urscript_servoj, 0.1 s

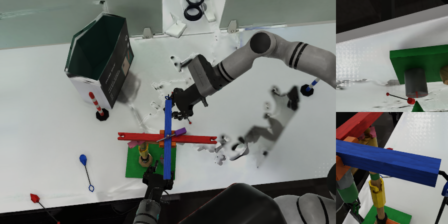R joints 36 70 -129 -70 127 55 -82, 384 -137 187, 17 71 -68, 97 -23 1, 21. L joints -5 -105 157 100 -143 22 -60, 277 -36 104, 57 -65 -50, 75 66 0, 34. Camera 124 49 1017, 30 -20 -93, -57 -82 0
servoj([0.6276, 1.2199, -2.2469, -1.2210, 2.2142, 0.9524, -1.4378]) # right
rq_move(172) # right
servoj([-0.0806, -1.8240, 2.7368, 1.7436, -2.5036, 0.3841, -1.0557]) # left
rq_move(120) # left

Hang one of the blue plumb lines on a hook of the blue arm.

servoj([0.6289, 1.2263, -2.2514, -1.2119, 2.2103, 0.9523, -1.4413]) # right
rq_move(255) # right
rq_move(118) # left
